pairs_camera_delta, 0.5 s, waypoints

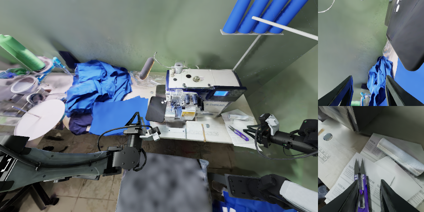R 463 121 494, -39 -12 91, 82 -49 29, 32. L -91 52 437, 4 -85 53, 19 53 83, 48. Camera 566, -4 -51 -86

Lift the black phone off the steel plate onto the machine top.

R: position x=+0 y=+0 z=+0 grip=+1 | L: position x=+40 y=+19 z=+3 rotation rx=+2.0 ry=-8.7 rz=+6.7 grip=-3
